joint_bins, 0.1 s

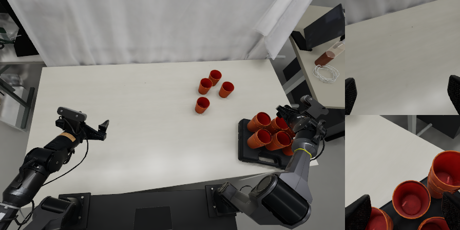R joints -50 79 -60 3 33 -1, 272 -575 250, 51 -48 -72, -71 -70 -4, 76. L joints -17 56 -34 -7 18 8, 283 202 241, 77 -27 -58, -34 -94 0, 98. Camera -1 2 865, 43 -13 -90, -7 -99 11

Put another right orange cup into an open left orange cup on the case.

143 126 133 126 125 130 213 128 128 128 128 128 128 254
